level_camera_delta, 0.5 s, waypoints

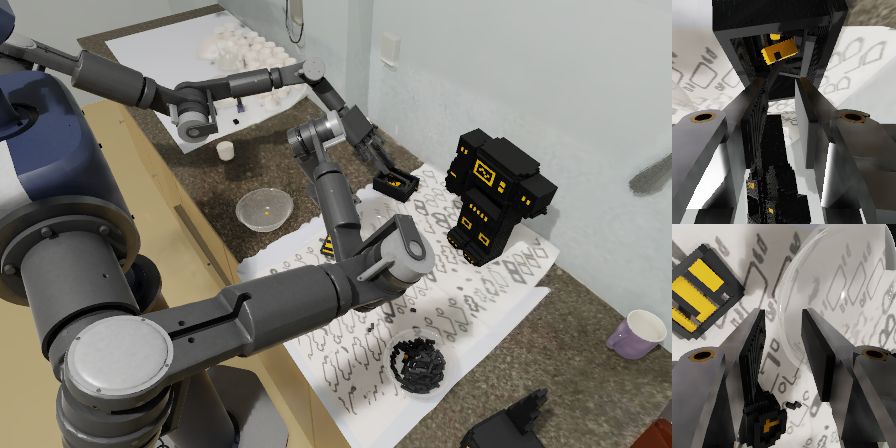R 40 843 773, 34 91 23, 76 -41 51, 25. L 149 853 992, 65 67 -36, 59 -14 80, 19. Camera 933, 0 74 67, 100 0 0

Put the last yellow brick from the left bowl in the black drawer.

R500500500500500500501 L499492499501500500495
